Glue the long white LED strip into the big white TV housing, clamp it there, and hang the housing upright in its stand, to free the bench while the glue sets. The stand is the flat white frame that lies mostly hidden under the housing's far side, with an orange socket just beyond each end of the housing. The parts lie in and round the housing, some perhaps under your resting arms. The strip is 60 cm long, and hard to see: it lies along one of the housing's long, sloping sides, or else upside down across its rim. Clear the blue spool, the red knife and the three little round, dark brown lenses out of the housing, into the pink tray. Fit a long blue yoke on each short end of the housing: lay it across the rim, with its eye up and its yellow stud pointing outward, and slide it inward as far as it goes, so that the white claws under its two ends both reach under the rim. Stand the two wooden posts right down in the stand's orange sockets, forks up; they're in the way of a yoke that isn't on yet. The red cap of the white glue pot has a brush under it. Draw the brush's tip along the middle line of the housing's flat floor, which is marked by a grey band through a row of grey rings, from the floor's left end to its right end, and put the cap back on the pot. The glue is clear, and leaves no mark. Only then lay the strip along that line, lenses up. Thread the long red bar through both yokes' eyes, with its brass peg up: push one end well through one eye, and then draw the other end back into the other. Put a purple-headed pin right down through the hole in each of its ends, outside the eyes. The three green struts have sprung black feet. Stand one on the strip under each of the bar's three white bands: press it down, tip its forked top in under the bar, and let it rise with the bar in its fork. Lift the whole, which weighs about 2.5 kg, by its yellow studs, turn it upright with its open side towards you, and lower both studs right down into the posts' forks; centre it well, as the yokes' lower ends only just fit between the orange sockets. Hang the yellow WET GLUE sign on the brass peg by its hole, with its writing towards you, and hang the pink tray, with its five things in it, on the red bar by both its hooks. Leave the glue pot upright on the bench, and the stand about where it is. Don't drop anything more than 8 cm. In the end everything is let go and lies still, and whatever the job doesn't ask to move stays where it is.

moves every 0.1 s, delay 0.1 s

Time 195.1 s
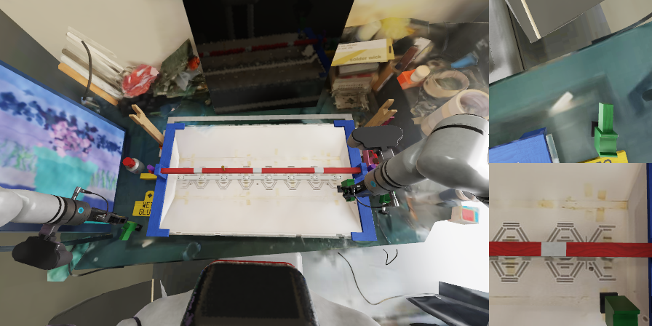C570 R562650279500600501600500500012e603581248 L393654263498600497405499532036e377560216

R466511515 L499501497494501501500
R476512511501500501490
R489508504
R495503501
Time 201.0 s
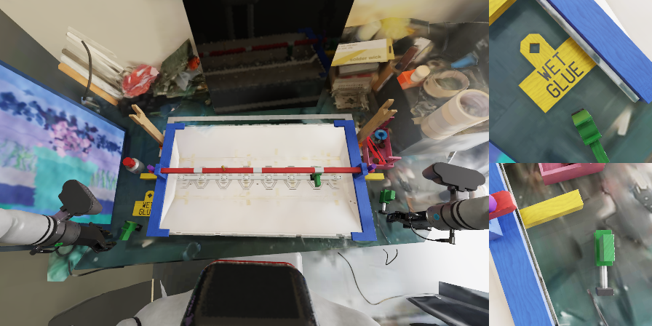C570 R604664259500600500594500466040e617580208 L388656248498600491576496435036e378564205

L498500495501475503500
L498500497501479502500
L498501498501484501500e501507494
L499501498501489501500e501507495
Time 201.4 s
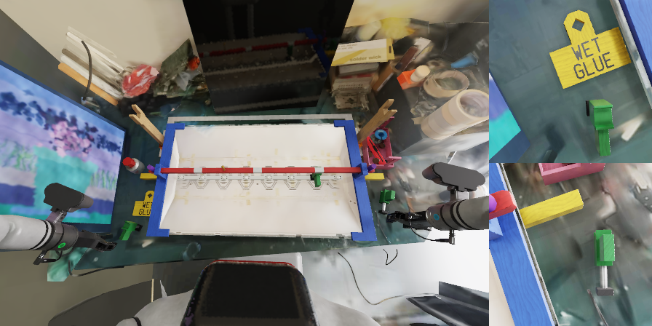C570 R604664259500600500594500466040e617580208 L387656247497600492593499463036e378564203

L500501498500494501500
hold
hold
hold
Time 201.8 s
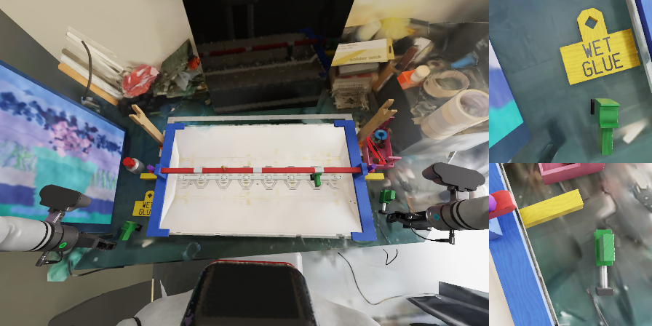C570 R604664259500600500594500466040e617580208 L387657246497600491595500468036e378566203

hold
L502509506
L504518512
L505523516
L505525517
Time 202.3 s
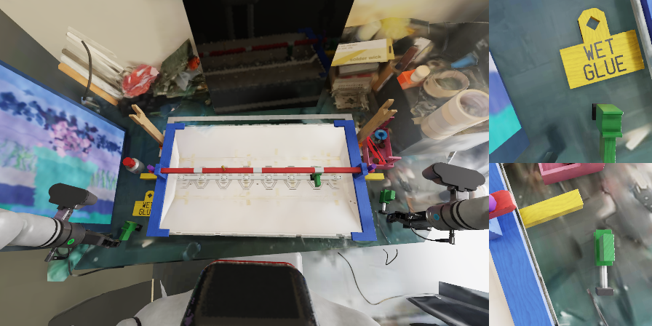C570 R604664259500600500594500466040e617580208 L388663249496599491595500468036e378570206

L504525511
L503524507
L501521502
L501517501
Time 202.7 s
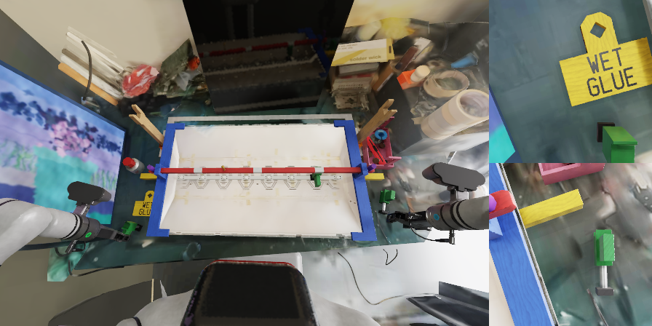C570 R604664259500600500594500466040e617580208 L389672251497600491595500468036e379577208

L500509501501500499464
L500503501501500499464
L500500500500499500477
L500500500500499500490
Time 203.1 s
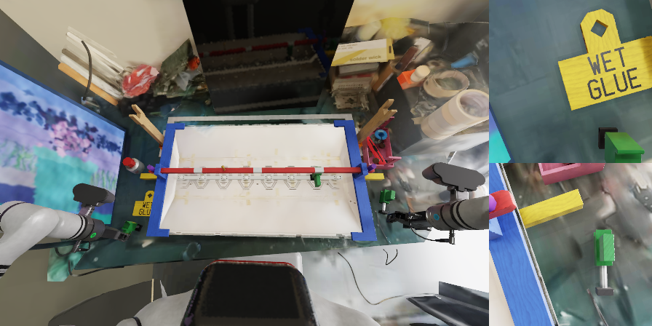C570 R604664259500600500594500466040e617580208 L389674251497600492595500468012e380579208

L500500500500500500490
L500500500500500500490
hold
L500487501
L501474501
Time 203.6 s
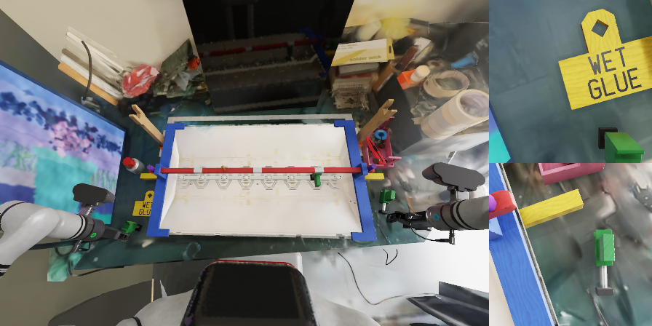C570 R604664259500600500594500466040e617580208 L389674251498600491595500468012e379578208

L504460505501499500490
L509454505
L517457511501498501490
L523463515501497501490
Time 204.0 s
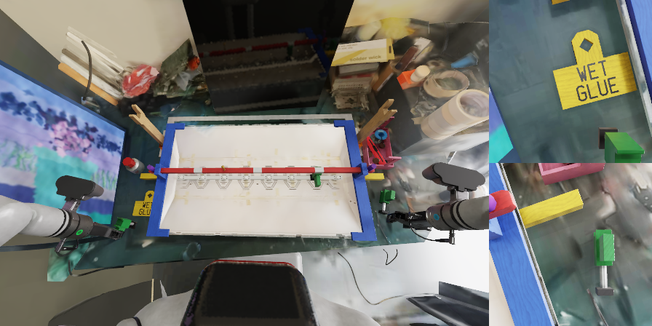C570 R604664259500600500594500466040e617580208 L393658253498600492596499470012e378571211

L536475523502496500490
L545485529503495500490
L554494532503496499490e510518552
L556497534503495499490e516522557
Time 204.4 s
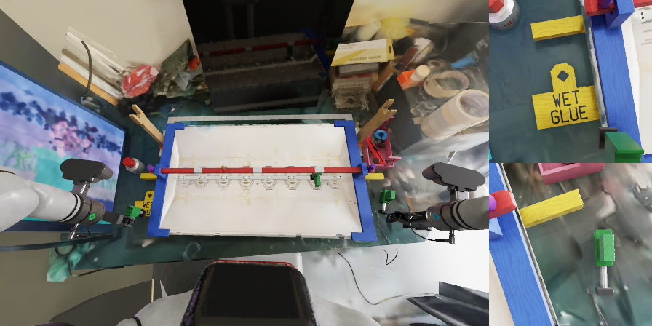C570 R604664259500600500594500466040e617580208 L408650262498600494598501480012e379569225

L558499535504495499490
L558499535504495499490
L556500533503495498490
L555500532503495498490
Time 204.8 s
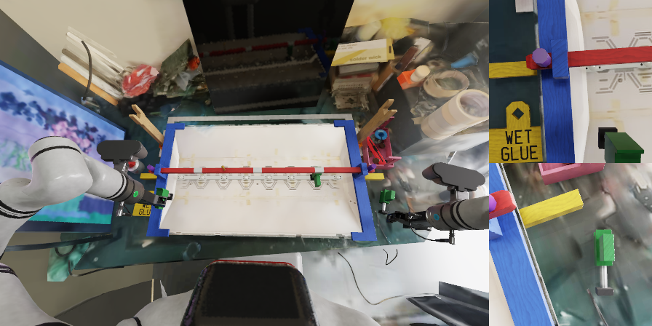C570 R604664259500600500594500466040e617580208 L433650276499600498600500492012e390577248

L546505526503496499490
L539509522502498499490
L528511515501498499490
L521510511
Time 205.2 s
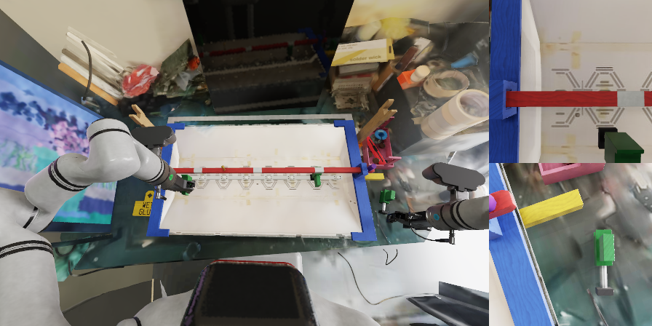C570 R604664259500600500594500466040e617580208 L448653285500600501600500497012e401580260

L510506505
L504502502e505506501
Le502505500
hold
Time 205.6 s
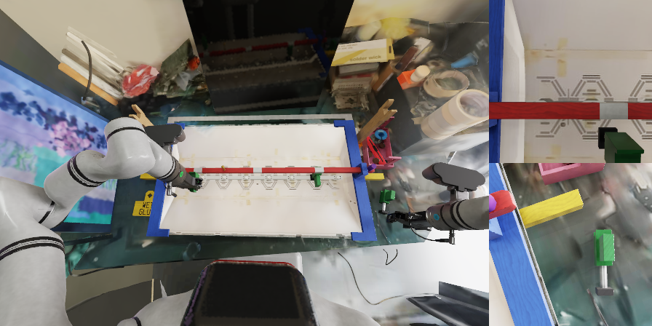C570 R604664259500600500594500466040e617580208 L450654286500600501600500497012e404583262

hold
hold
L500510503507499500490
L501521506513499500490
L501527504515500500490
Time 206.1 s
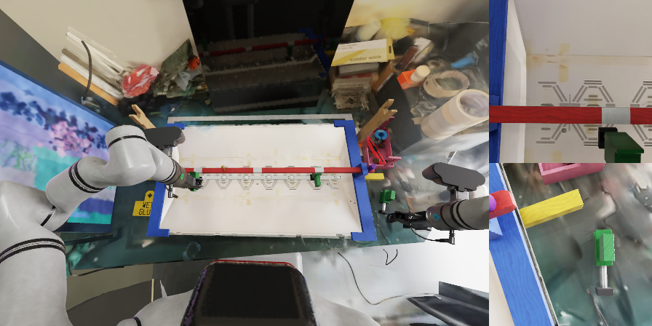C570 R604664259500600500594500466040e617580208 L450658288500599510600500498012e402586259

L501528506516500499490
L502524505512500499490
L502520504507500499490
L502516505504500499490
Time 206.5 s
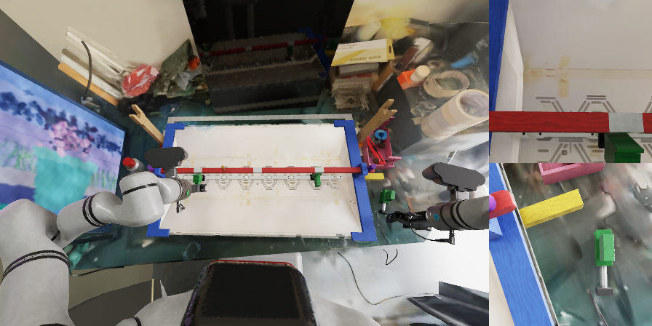C570 R604664259500600500594500466040e617580208 L450668290501596528600500498012e400594252

L501515504
L501514505
L501514505
L501508503
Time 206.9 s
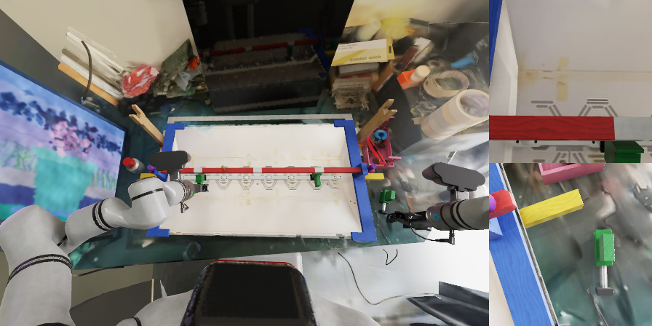C570 R604664259500600500594500466040e617580208 L451674292501596529600500498012e400596250

L500503501
hold
hold
L501498501492500500490
L501496503485500500490
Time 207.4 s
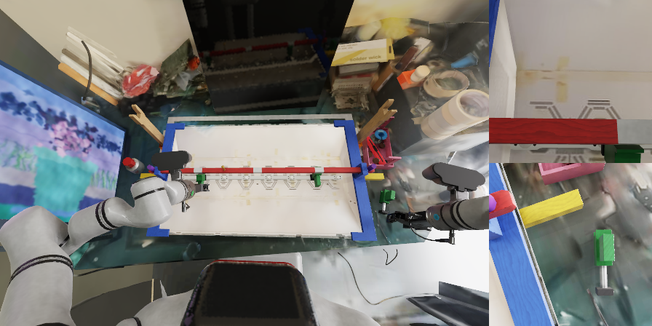C570 R604664259500600500594500466040e617580208 L451675293501597525600500498012e402595252

L501494504482500501490
L501494504482500501490
L501494504483500500490
L501494504484500500490
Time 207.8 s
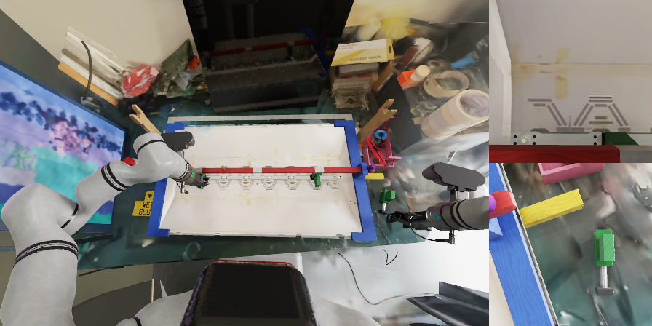C570 R604664259500600500594500466040e617580208 L451673294501600499600499497012e408590261

L501491503491500501490
L501488501
L501492500
L501497500
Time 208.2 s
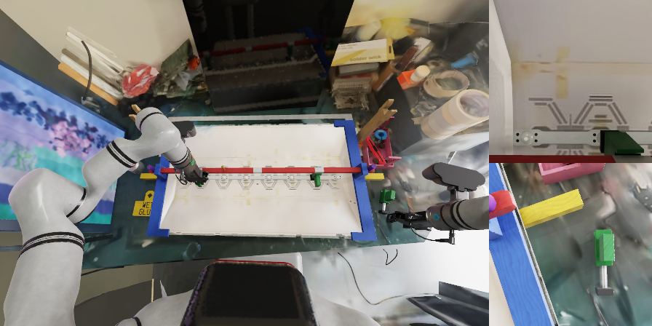C570 R604664259500600500594500466040e617580208 L451669295499600491600500497012e412587266

hold
hold
R503511507504500499500 L501499500500500499520
R506521515508500497500 L501499500500500499519
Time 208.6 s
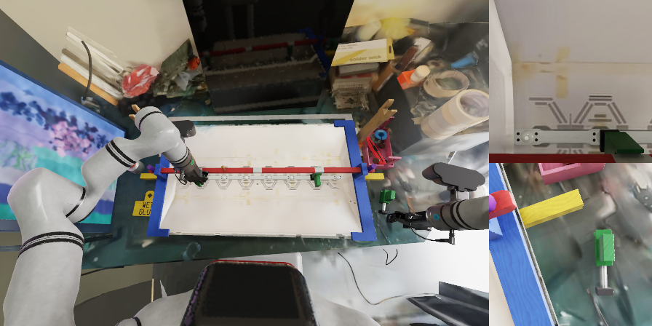C570 R605665260500600502594500466040e616581207 L451669295500600491600500497013e412587266

R506529517510500496500 L500500500500500500516
R504532519511500497500
R502531514507500498500 L499485502
R502528509503501499500 L499470503
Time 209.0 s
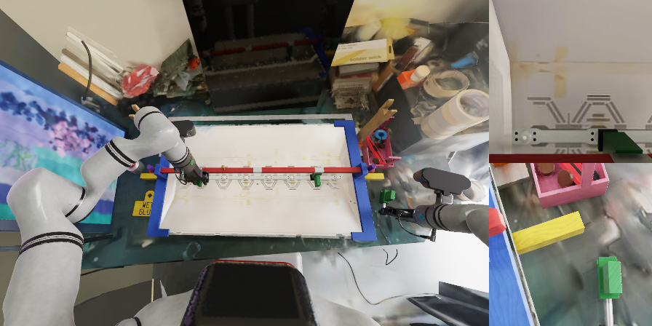C570 R608678267506599515594500465040e613589203 L451667294500600491600500498030e412585266

R500522507 L500467505
R500519505 L499472503
R499511503501499500460 L499485502
R499503502501500500460 L498495501
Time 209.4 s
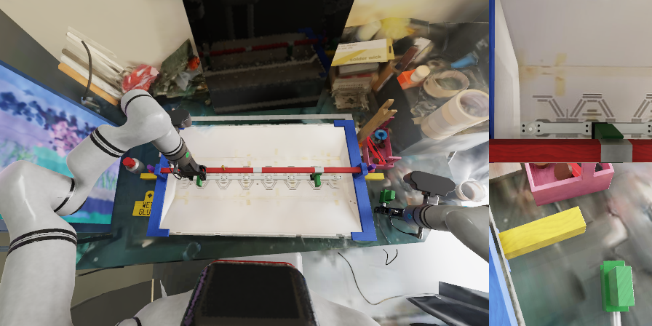C570 R608685268506598516594500465033e611593203 L451657296500600491600500497030e412581268

R499500501500500500473
R500500500500500500481
R500500500500500500481
R500500500500500500481
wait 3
R500486500 L511489499501497498507
R500473500 L521479497502494496507
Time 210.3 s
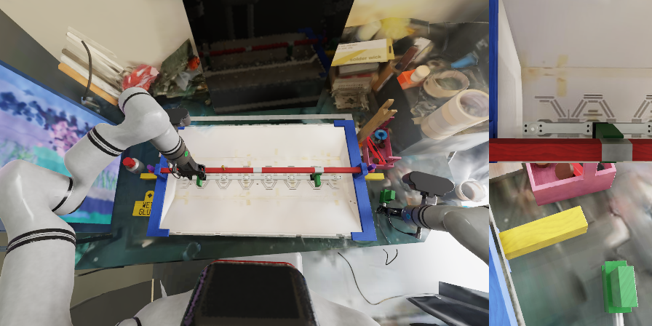C570 R607683268506598516594500465019e611592203 L452655295501600491600499500032e412579269

R497459505504497500490 L535466496503492494505
R494454507506494501490 L542459494504489493500
R489447511510490501490 L549455494504489492500
R486443514513487501490 L550456493503488492500
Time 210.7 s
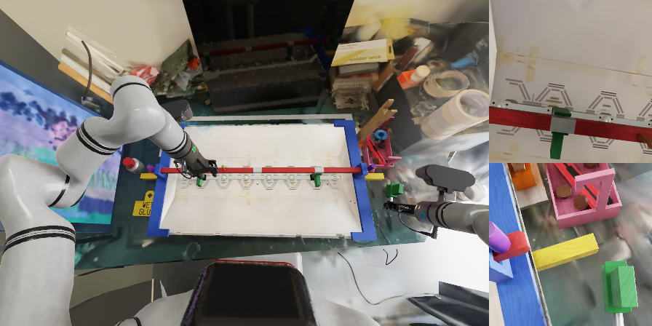C570 R605668272503597524596504471019e614586200 L466642293510599496599491514036e415576271

R482449515515485502490 L554457493502488491500
R482456515516485502490e495492472 L555458492501488491500
R478470515517484503490e488507471 L557460491499488492500
R474481517518483505490 L558463490497488493500
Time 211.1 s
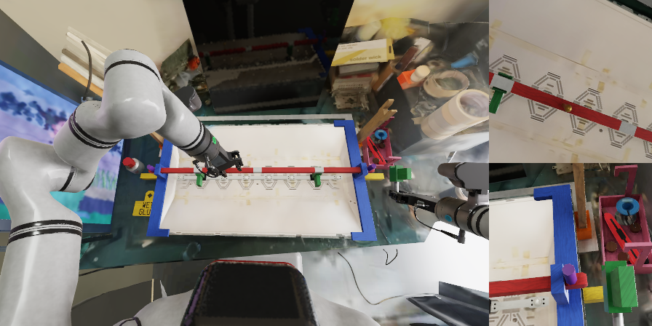C570 R597646280492588548600509500019e612581189 L490623290523597501590478537036e427568276

R468486516520483505490 L561466489494488495500
R466485517523483505490 L563469488491489495500
R455486512523482505490 L563470487490490495500
R450487510523484505490 L562472488490489496500
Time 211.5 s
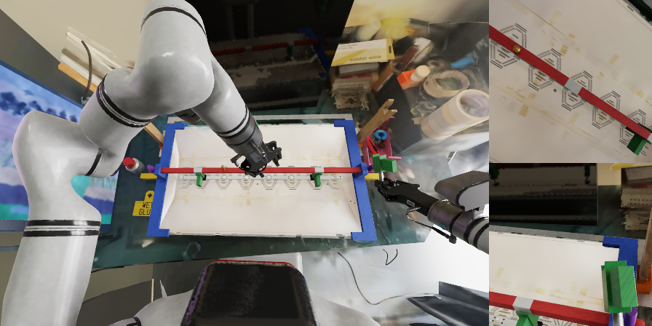C570 R584641286474572565596509528019e604589180 L510612287530595496581477554036e443560278

R440488506523483505490 L554475489491490497500
R437488504523484505490 L547479489492492497500
R438488503521485505490 L534485492494494498500
R441488503520486504490 L526489493496496498500
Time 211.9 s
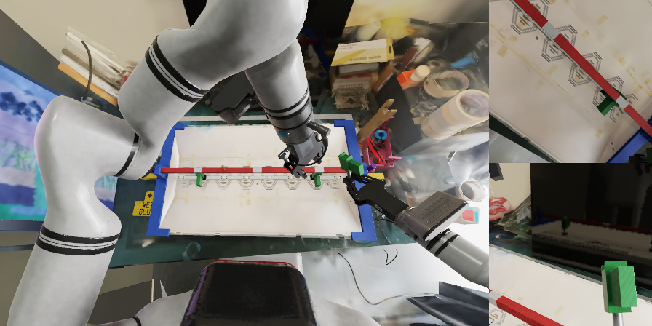C570 R560637288454548575584497554019e589602174 L530602283535593489571482568036e459551274

R448489503517487503490 L514494496
R456491503514489503490 L506498498
R468493503510491503490
R476494501507493503490
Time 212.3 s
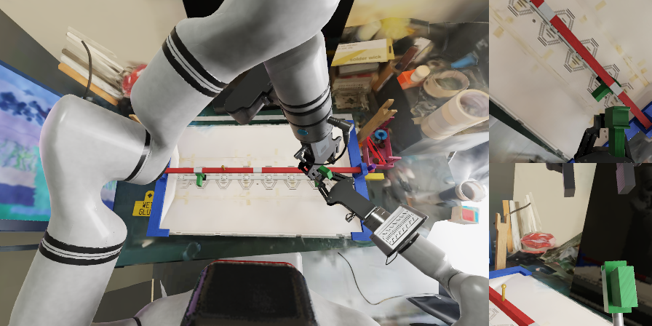C570 R541634289439529574573485567019e579611176 L535600282536592487569482570036e464549272

R488496501504497501490
R495498500
hold
hold
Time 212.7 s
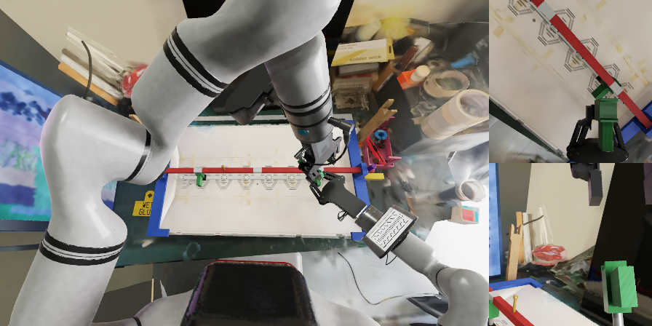C570 R537633289436525572570483569019e577613177 L535600282536592487569482570036e464549273

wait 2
L499511504
L498522508
L496530509
L497530508501500500500
L500527505
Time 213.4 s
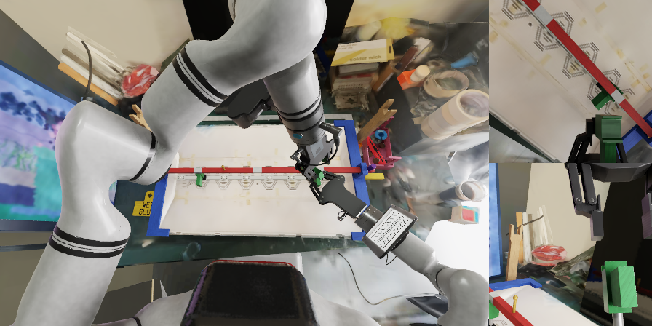C570 R536633289436525572570483569019e577613177 L535610285537592488570481569036e462555274

L503524502
L505520499
L505518498
L503510498500500500464
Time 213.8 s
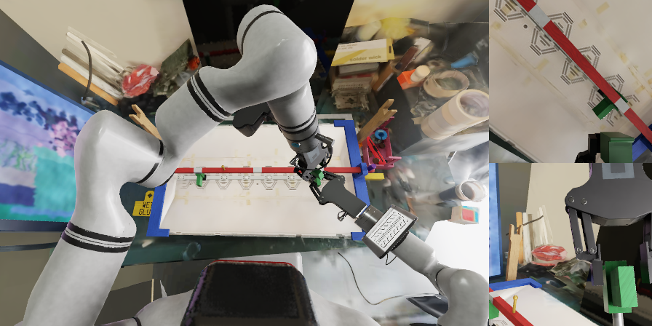C570 R536633289436525572570483569019e577613177 L536617286537592488570481569036e462560275

L500504499499500500464
L499501500500500500477
L499500500500499500490
L499500500500499500489
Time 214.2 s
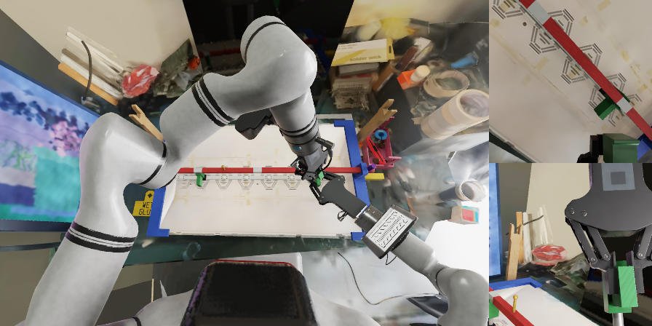C570 R536633289436525572570482569019e577613177 L537619285537592488570481569012e462562275

L499500501500500500490
L500500501
R500499500500500500522
R500499500500500500522
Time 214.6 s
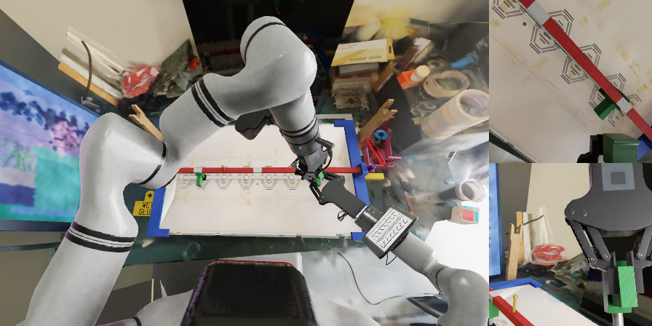C570 R536633289436525572570483569021e577613177 L537619285537592488570481569012e462562275

R500500500500500500519
hold
R507499493
R514496486
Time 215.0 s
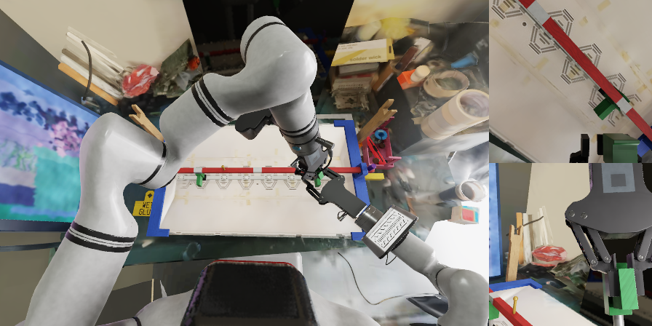C570 R537632288435524572571482569040e577612176 L537619285537592488570481569012e462562275

R518496481
R518496479
R515497482
R513498486
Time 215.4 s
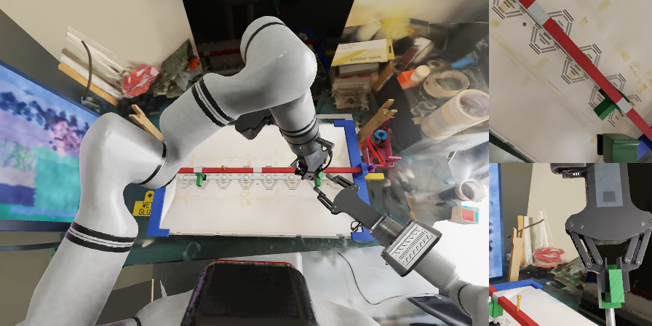C570 R543629281436524573571483569040e577608172 L537619285537592488570481569012e462562275

R507500492
R503502497
R500502499
hold
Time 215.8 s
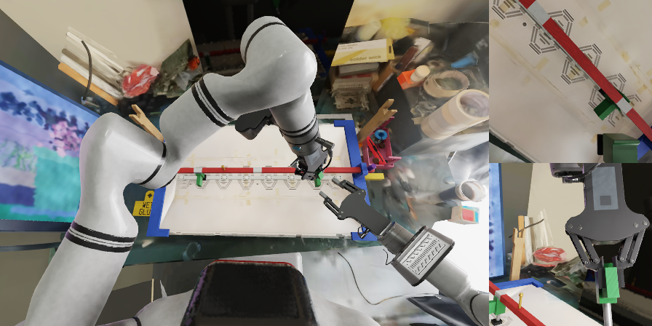C570 R545629279436524573571483569040e579606171 L537619285537592488570481569012e461562275

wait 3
R513503505497497494500 L489509497503504503490
R527505512493494488500 L478517494505509505490
R543507521490491480500 L464527491508515509490
R552508525488489475500 L456534491511519510490
R559507528487487471500 L453539492513522511490
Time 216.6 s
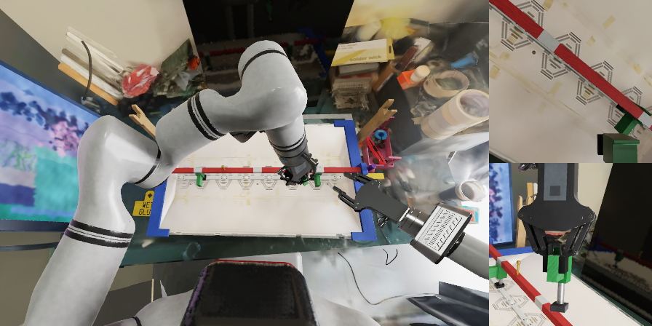C570 R558632285436545563561480576040e596600182 L527627283527596493582481555012e457566276

R561507528486487471500 L452541495513523512490
R558506526486487471500 L460539502513522512490
R553506523486487471500 L466538508513522512490
R544505518486487472500 L476533508511519510490
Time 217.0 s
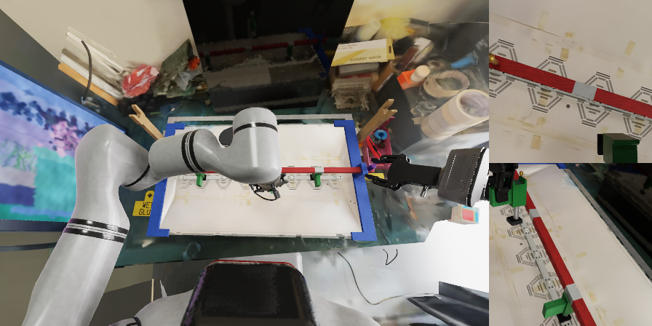C570 R584637295454582536535480591040e616579212 L507645283508599508598491517012e450573277

R538505513486488472500 L481528506509516508490e496517497
R532514509487488473500 L487520505507512505490e497515497
R529523509488488474500 L489516503505508504490
R522532506489490478500 L494508501502504503490
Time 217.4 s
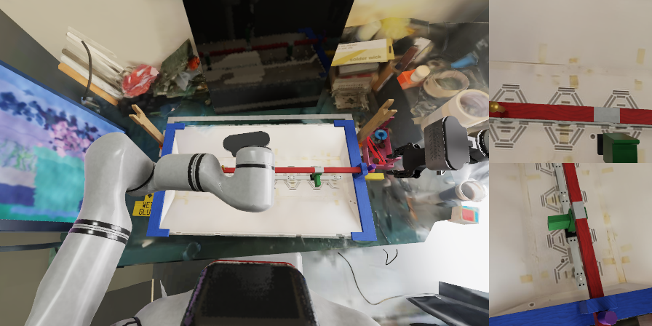C570 R599645297486598511513491599040e614570235 L501654286501598519600499499012e448578276

R515535506491491482500 L499503499
R510530503493494488500
R506523503495495492500 L500501498
R502512503498498496500 L500500498
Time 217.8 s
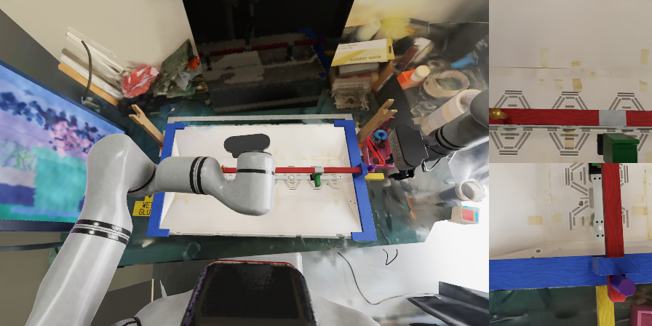C570 R604656298504600500504500600040e608572245 L500654286500598519600500498012e448578276

R498504502 L500500498
R499499502
hold
hold
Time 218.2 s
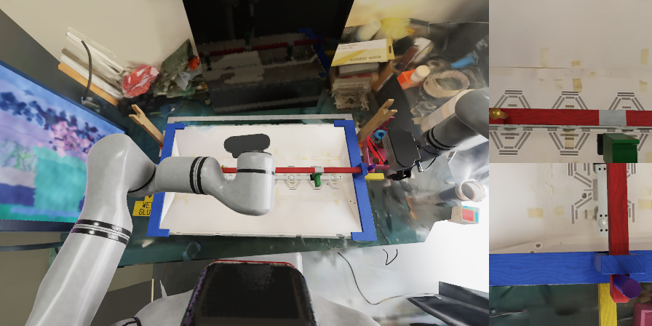C570 R605658298506600499503501600040e607573247 L500654286500598519600500498012e448579276

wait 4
L500509502505500499490
L500517504511500499490
L501522503513501500490
L503523503514501499490
